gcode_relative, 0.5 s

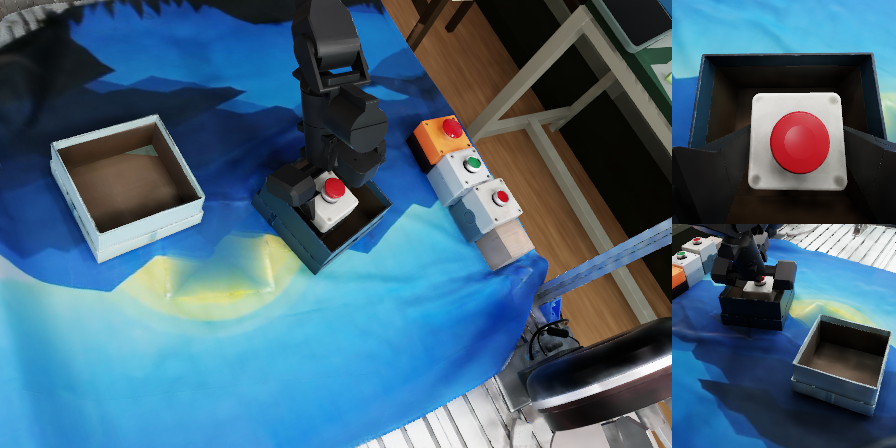R 559 49 66, 47 17 -87, 32 -95 -1, 67. Camera 835 -361 759, -28 48 -83, 42 84 35

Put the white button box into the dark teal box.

G91 G1 X-0.7 Y0.5 Z-1.6 A0.0 B0.0 C0.0 S85.7
